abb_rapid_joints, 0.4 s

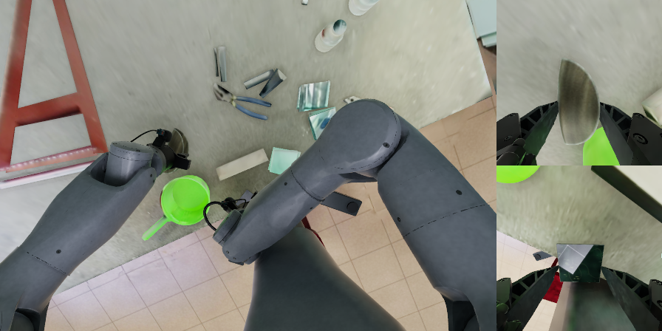R joints -43 -85 -30 -97 136 6 -71, 72 60 13, -11 -5 -99, 45 -89 -1, 69. L joints 19 -47 34 -89 -94 42 12, 310 187 17, -5 -6 -100, -67 -74 8, 55. Camera 318 -56 756, -17 9 -98, -44 -90 0
T_ROB_R: MoveAbsJ [-42.5,-85.4,-29.7,-96.8,136.2,5.7,-70.7], vmax, fine, tool0;
T_ROB_R: g_MoveTo 68.6;
T_ROB_L: MoveAbsJ [19.3,-47.4,33.5,-88.9,-93.9,42.2,11.5], vmax, fine, tool0;
T_ROB_L: g_MoveTo 54.8;

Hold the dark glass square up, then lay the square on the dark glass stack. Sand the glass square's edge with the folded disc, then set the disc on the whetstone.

T_ROB_R: MoveAbsJ [-37.6,-83.2,-25.7,-102.3,140.8,7.3,-74.5], vmax, fine, tool0;
T_ROB_R: g_MoveTo 55.0;
T_ROB_L: MoveAbsJ [14.5,-44.1,32.5,-94.8,-96.6,46.6,13.6], vmax, fine, tool0;
T_ROB_L: g_MoveTo 42.0;
